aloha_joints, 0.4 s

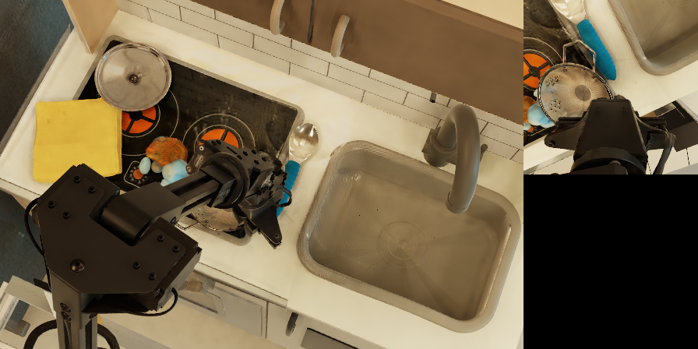R joints -11 16 40 3 32 16, 248 -51 116, -2 0 -100, -49 -87 1, 8. Camera 29 -161 989, 30 13 -95, 40 -91 0
[-0.194, 0.277, 0.696, 0.048, 0.560, 0.274, 0.16]

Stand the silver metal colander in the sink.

[-0.190, 0.189, 0.688, 0.031, 0.646, 0.289, 0.00]
